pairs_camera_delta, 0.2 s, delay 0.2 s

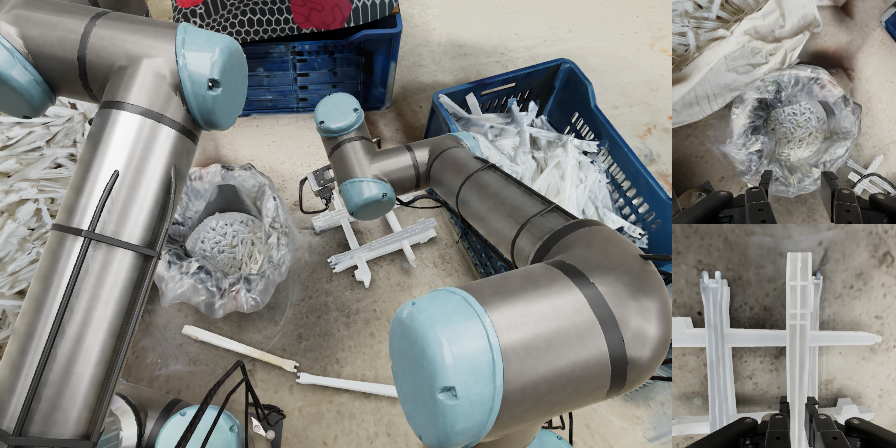R 66 -43 1015, 21 40 89, -33 -83 45, 15. L -228 -110 683, 1 47 88, 61 -70 37, 44. Camera 963, 0 -47 -88

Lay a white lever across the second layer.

R: position x=-2 y=-3 z=+43 rotation rx=+0.0 ry=-0.3 rz=-0.1 grip=-15 | L: grip=-1
